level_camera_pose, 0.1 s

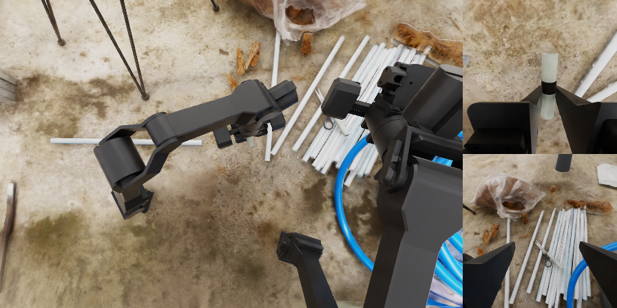R 263 410 186, 22 63 74, 96 0 -28, 86. L 41 649 167, 0 100 0, 95 0 31, 14. Camera 707, -1 99 17, 100 1 0
R566602296522563574596500472086 L510662292500600500595500531014

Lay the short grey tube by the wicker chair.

L504662294501600500590499544000
